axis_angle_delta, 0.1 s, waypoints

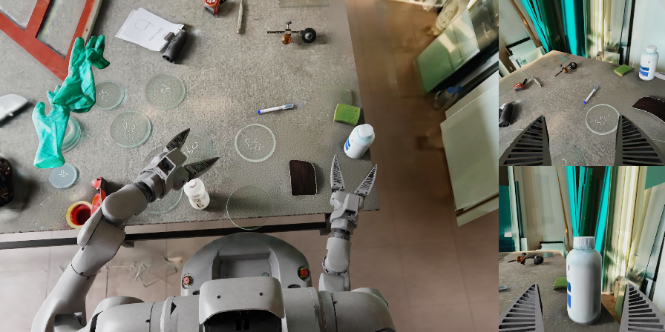R 451 -378 101, 95 -31 -6, -31 -95 0, 119. L 458 104 292, 66 -52 -54, -70 -68 -21, 103. Camera 27 -13 1366, 32 -1 -95, -5 -100 0

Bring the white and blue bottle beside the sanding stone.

right position: 1.2 -0.7 -0.4; rotation: -0.22 -0.88 -0.43 1.0
left position: 3.3 -1.4 1.0; rotation: 0.81 -0.24 -0.53 17.1; gripper: 10.1
